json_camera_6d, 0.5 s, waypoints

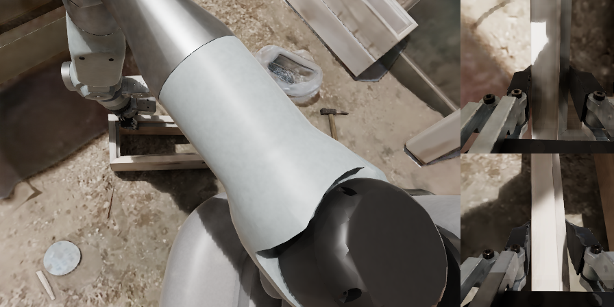R -79 12 926, -89 17 42, -8 -97 22, 30. L -277 -90 890, -4 23 97, 9 97 -23, 31. Camera 991, 28 -27 -92
{"right": {"position": [-0.079, 0.012, 0.926], "rotation": [-0.442, -0.167, -0.881, -0.080, -0.971, 0.224], "gripper": 0.030}, "left": {"position": [-0.277, -0.090, 0.890], "rotation": [0.995, -0.080, 0.059, 0.092, 0.969, -0.229], "gripper": 0.031}}

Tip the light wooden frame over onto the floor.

{"right": {"position": [-0.081, 0.012, 0.928], "rotation": [-0.441, -0.168, -0.881, -0.079, -0.971, 0.225], "gripper": 0.000}, "left": {"position": [-0.273, -0.089, 0.896], "rotation": [0.995, -0.088, 0.037, 0.094, 0.967, -0.237], "gripper": 0.000}}
